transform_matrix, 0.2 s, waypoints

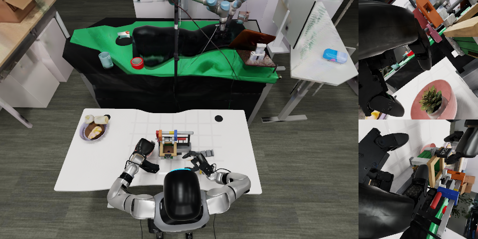R 250 -42 150, -6 99 -16, 95 10 28, 45, tips -9 60 129, -2 115 127, -44 50 62. L 354 178 124, 36 26 -90, -65 76 -4, 68, tips -18 -45 127, -20 -126 126, -52 -47 58. Camera -146 11 1138, 57 -3 -82, -7 -100 -1
right matrix: -0.296 0.953 -0.056 0.250 0.137 0.100 0.986 -0.042 0.945 0.285 -0.160 0.150; gripper: 0.045; thumb: -0.009 0.060 0.129; index: -0.002 0.115 0.127; middle: -0.044 0.050 0.062
left matrix: -0.673 -0.645 0.361 0.354 -0.592 0.763 0.260 0.178 -0.443 -0.039 -0.896 0.124; gripper: 0.068; thumb: -0.018 -0.045 0.127; index: -0.020 -0.126 0.126; middle: -0.052 -0.047 0.058

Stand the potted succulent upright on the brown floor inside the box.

right matrix: -0.297 0.953 -0.056 0.250 0.135 0.100 0.986 -0.042 0.945 0.285 -0.159 0.150; gripper: 0.051; index: -0.002 0.114 0.127
left matrix: -0.690 -0.620 0.374 0.365 -0.562 0.784 0.264 0.183 -0.457 -0.028 -0.889 0.111; gripper: 0.075; index: -0.020 -0.125 0.126
